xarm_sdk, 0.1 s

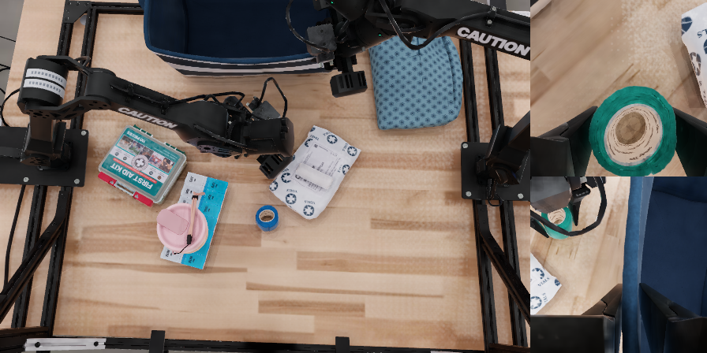R 147 -71 222, 15 48 -87, 92 24 30, 11. L 52 19 47, 38 -37 -85, -72 -70 -2, 50. Camera -299 5 1002, 27 1 -96, 4 -100 0
right.set_servo_cartesian([147.0, -70.9, 222.1, 161.0, -23.6, 112.7])
right.set_gripper_position(121)
left.set_servo_cartesian([52.2, 18.9, 47.3, -178.6, -32.1, -46.4])
left.set_gripper_position(531)

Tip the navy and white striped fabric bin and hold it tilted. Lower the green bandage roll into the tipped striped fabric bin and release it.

right.set_servo_cartesian([143.3, -71.8, 220.5, 160.1, -23.4, 113.1])
right.set_gripper_position(0)
left.set_servo_cartesian([40.7, 20.4, 55.9, -178.8, -32.2, -46.1])
left.set_gripper_position(96)
